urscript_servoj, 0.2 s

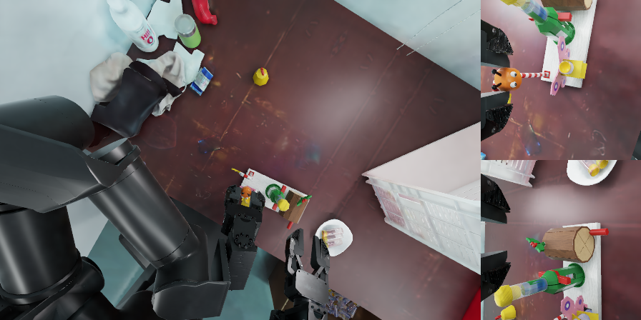R joints -104 -61 99 -141 45 -22 63, 397 -78 219, 57 26 -78, -42 91 0, 35. L joints -123 37 -117 -148 5 53 -75, 339 119 194, 26 17 -95, -58 82 -1, 29. Camera 406 224 778, -4 -4 -100, 77 -63 0
servoj([-1.8113, -1.0566, 1.7348, -2.4648, 0.7889, -0.3891, 1.1006]) # right
rq_move(146) # right
servoj([-2.1451, 0.6384, -2.0376, -2.5793, 0.0936, 0.9256, -1.3099]) # left
rq_move(164) # left

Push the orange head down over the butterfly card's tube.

servoj([-2.0308, 0.4795, -2.0839, -2.5868, 0.0148, 0.9974, -1.2304]) # left
rq_move(195) # left
